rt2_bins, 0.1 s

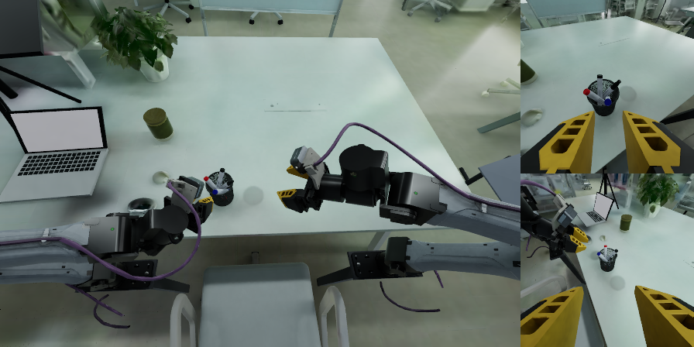R 159 -79 268, 39 80 -46, 90 -44 0, 61. L 168 138 175, 77 -43 -48, -48 -88 2, 31. Camera -84 6 728, 50 -4 -86, -4 -100 3

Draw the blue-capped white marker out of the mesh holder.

0 128 128 128 128 128 128 89 131 126 126 131 134 129 169
